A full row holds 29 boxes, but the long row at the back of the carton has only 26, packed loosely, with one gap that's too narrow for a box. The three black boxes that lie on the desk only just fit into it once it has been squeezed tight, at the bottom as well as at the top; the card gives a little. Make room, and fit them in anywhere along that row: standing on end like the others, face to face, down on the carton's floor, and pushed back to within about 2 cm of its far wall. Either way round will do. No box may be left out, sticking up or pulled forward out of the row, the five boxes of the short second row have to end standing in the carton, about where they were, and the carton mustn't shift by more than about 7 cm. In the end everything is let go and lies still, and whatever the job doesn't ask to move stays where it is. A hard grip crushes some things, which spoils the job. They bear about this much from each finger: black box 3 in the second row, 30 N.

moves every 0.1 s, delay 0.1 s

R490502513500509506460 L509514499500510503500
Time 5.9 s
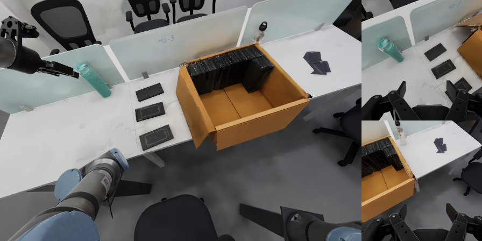C562 R650591299510587548598500479087 L386593349509589546598501480088

R480504526500519512460 L517527497499520505500
R467506543499531519460 L529544496499533509500
R458507556499540525490 L537557494499543511500
R451509565499546528460 L543566493499550513500
R447509569499549530460 L546571493499554513500
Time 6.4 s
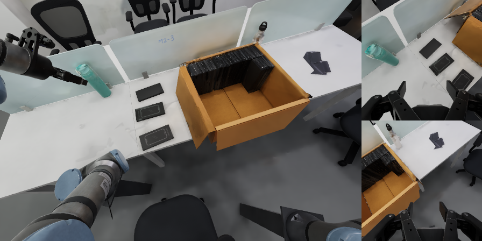C562 R644592308508589545590513458056 L392602348513590542590506458088

R445510572499550531460 L547574492499555514500
R444510573499551532460 L547575492498556514500
R444510573499552532460 L547576492498556514500
R443510573499552532473 L547576492498557514500
R443510573499552532487 L548576491498557514500
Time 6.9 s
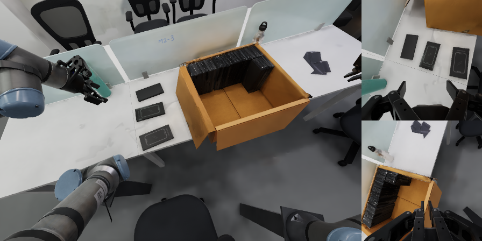C562 R628595329502591541549535420010 L406624346521593531551516416088

R443511573499552533492 L548576491499557514500
R443511574499552533500 L548576491499557514500
R444511574499552533500 L547576491499557515500
R444510574499552533500 L547576491499557515500
R444510574499551532500 L547576491498557515500
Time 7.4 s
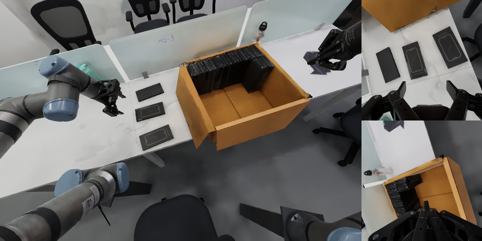C562 R611598350493591542488541409000 L420646344521596516493518402088

R444510574499551532500 L547576491498557515500
R444510573499551532500 L547576491498556514500
R446513570499549531500 L546576491498556514500
R448516567499546530500 L546576491498556514500
R451522561499541527500 L543572492499553514500
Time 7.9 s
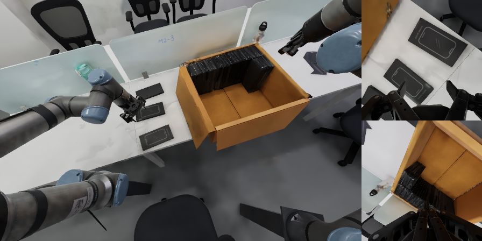C562 R594602372487588546433526431000 L434669342512599504437511423088

R454528556499537524500 L540567492499550513500
R458537549500531520500 L530549495499537509500
R461544544500526517500 L520532497500525506500
R465553537500520513500 L512518499500514503500
R468560531501515510500 L506509500500507502500
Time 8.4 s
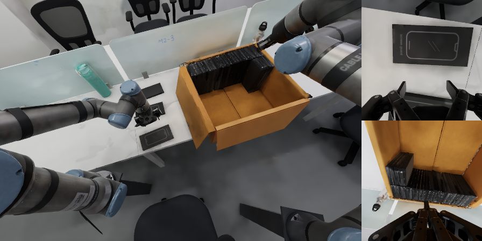C562 R581611388484585551408506461000 L444686340501600500409501458088

R472568524501510506500 L503504501500503501500
R475573519501506504500 L501501501
R477576516501503502500
R478578514
R478579513
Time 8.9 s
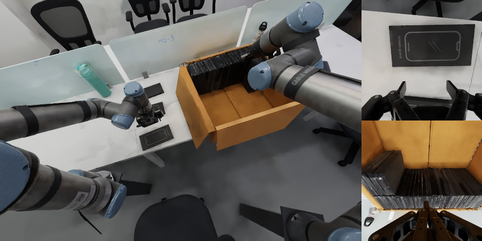C562 R572630395484583553404500471000 L445688340500600500407500462088

R478579512501500501500
R479577511
R480574511
R486555508
R490538505
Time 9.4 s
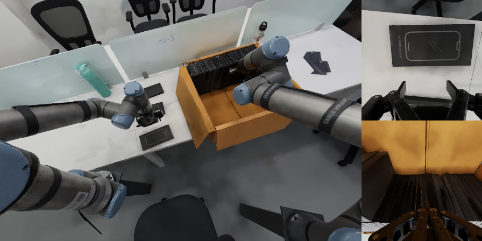C562 R566653399483582554404500471000 L445688340500600500407500462088

R495522503
R497512501
R499506501
R499503500
hold
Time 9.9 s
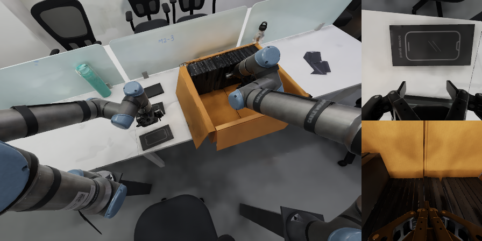C562 R564660400483582554404499471000 L445688340500600500408500462088

hold
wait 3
R487502496 L503509496
R474505492498499501500 L505517492500502500500
R460509488497498501500 L505524492
R450512484496497501500 L504528493
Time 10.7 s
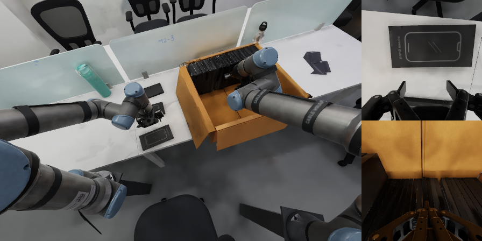C562 R562661399483582554404499471000 L446690339500600500407500462088

R453515490496497501500 L504525493
R459517496497498501500 L504522492
R470520506 L507515487500503500500
R479522513 L509509483500505500500
R485521516 L515505476500514500500
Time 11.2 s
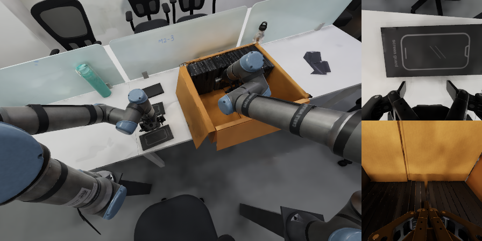C562 R549666397481584551405497468000 L447696337500600500407500464088

R490520517 L520503471500522500500
R492519517 L523501467500529500500
R494519516 L524500464500533500500
R495521514500499501500 L522499464500533500500
R497523511499498502500 L519499465500531500500
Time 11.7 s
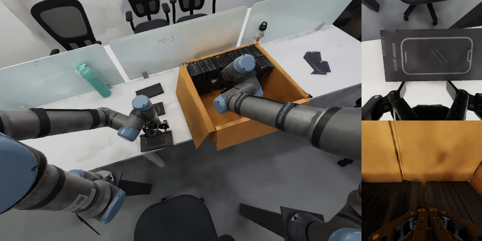C562 R546672401481584550405497468000 L453698328500600499401500486088

R498527508499497503500 L514491478500523500500
R499530505499497504500 L509483491500515500500
R500532503499496505500 L506472501500509500500
R500533502498496505500 L504463508501504500500
R501526501499497504500 L503468508
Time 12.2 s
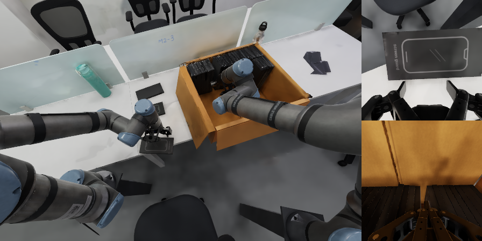C562 R545680404476584549406494466000 L457694322500600499400500508088

R501518500499498503500 L502476506
R501511500 L501485504
R501506500 L500492503
R501503500 L500496502
hold
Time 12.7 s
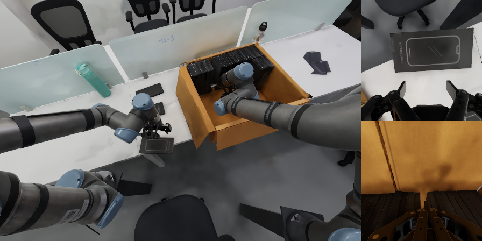C562 R545685404473584547407490464000 L457687324500600500400500509088

hold
L500503500
L500503500
L500503499
L500503499
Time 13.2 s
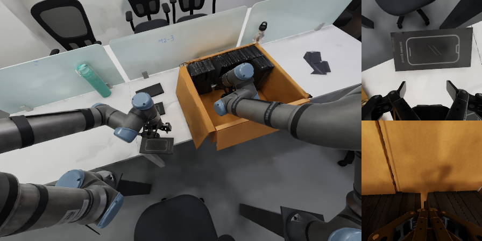C562 R545686404473584547407490464000 L457687324500600501400500509088

L499502499
hold
hold
hold
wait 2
R500499501500500500540 L494499516500498500500
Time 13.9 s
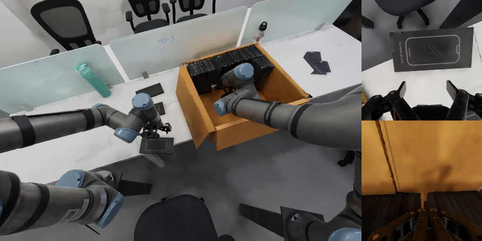C562 R545686404473584547407490464000 L457688324500600500400500509088

R500499501500500500540 L488499532500495500500
R501499501500500500540 L481498552500491500500
R501499501500500500540 L475498568500489500500
R502499501500500500537 L470498578500487500500
R502499501500500500523 L468499584500486500500
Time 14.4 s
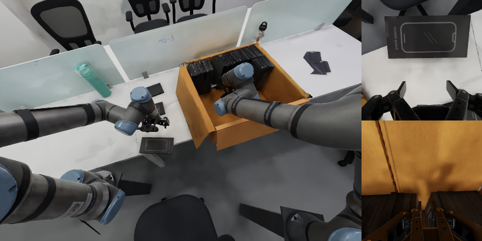C562 R546686404473584547407490464031 L453687334500600500400500503088

R499499499500500500510 L466499587500485500500
R499500499500500500508 L465499588500485500500
R499500499500500500506 L465499589500485500500
L465499589500485499500
R499500499500500500460 L466500587500485499500
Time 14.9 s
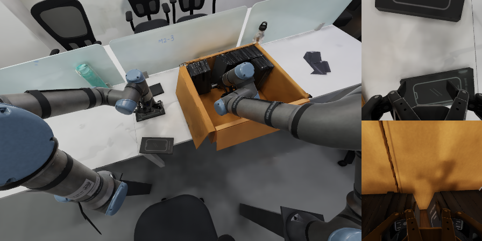C562 R546685404473584548407491464046 L443687360500600500401500488088

R499500499500500500460 L467501585500485500500
R499500499500500500460 L474510566500488500500
L481519548500491500500
R500500500500500500463 L488518530500495500500
R500500500500500500477 L493515517
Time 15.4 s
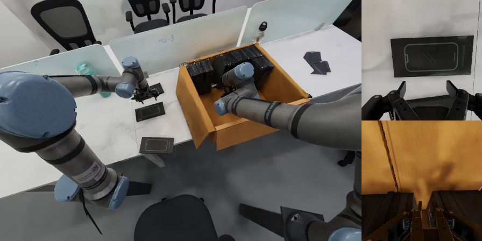C562 R546685404473584548407491464016 L435689381500600500403500475088

R501488497500500500491 L497509510
R502477494500500500493 L498505505
R502460487 L499502503
R503448480 L500501502
R502432471
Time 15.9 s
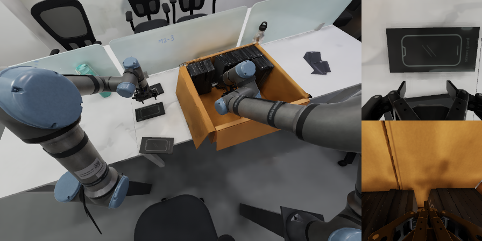C562 R546681403473584547407491464000 L433692384500600500404500473088

R501420463501500500500
R497409466504502499500
R494400470507503498500
R489397475509505497500
R486395479511506498500
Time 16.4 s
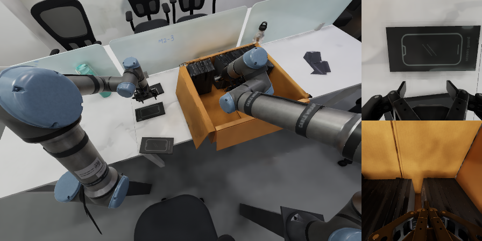C562 R546657394474583550407492465000 L433692385500600500404500473088

R474404477511506501540
R464413474510507504540
R446431467508507510540
R432447461506507515540
R418462454504506520539
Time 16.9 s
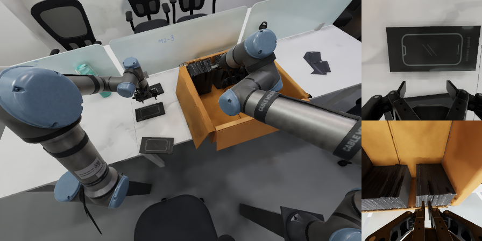C562 R537630386476577560405494471018 L433692385500600500404500473088

R408473449502506524525
R402481445501506526511
R398485443501506528509
R401492441500506528500
R405498439500506529500
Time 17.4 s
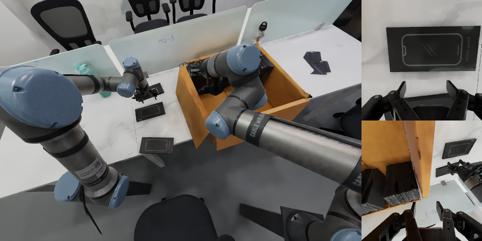C562 R509621371463568564407472476050 L433692385500600500404500473088

R412509437499506529500
R419518435499506530500
R428529433498506530500
R436538431498506531500
R446550428497506531500
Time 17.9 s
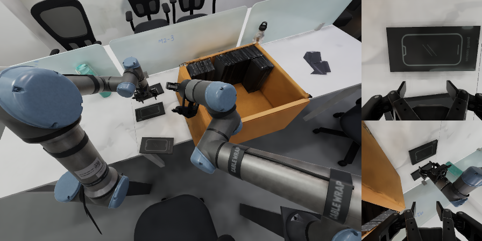C562 R483624352449554566419444482050 L433692385500600500404500473088

R454558426497506532500
R463568423497506532500
R469575422496506532500
R474580420496506533500
R477583420496506533500
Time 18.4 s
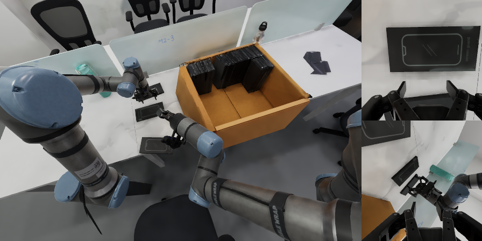C562 R469642330438537569440421489050 L433692385500600500404500473088

R479585419496506533500
R481586419496506533500
R481587419496506533500
R482588418496506534500
R486585426496506532500
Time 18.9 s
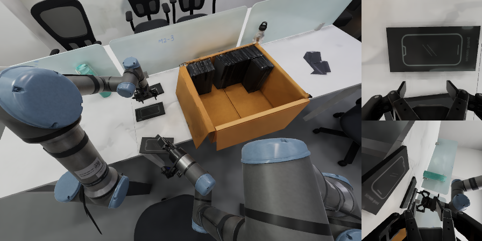C562 R462666306433518572470405495050 L433692385500600500404500473088

R491583434496505530500
R504570460497504522500
R515557483498502515500
R523540507498501509500
R527526523499501505500
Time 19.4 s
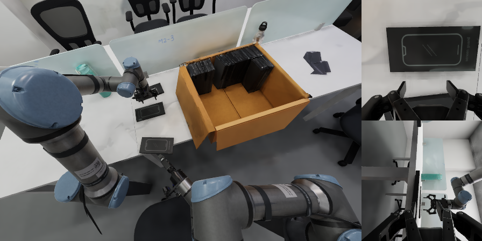C562 R460688290434502575497400499050 L433692385500600500404500473088

R527515532
R527509536
R521505529
R514503520
R509502512
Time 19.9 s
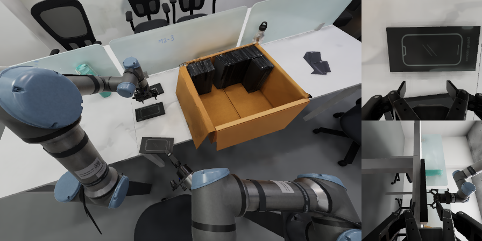C562 R468693298434500575500400500050 L433692385500600500404500473088

R505502506
R503502503
R501502502
hold
hold
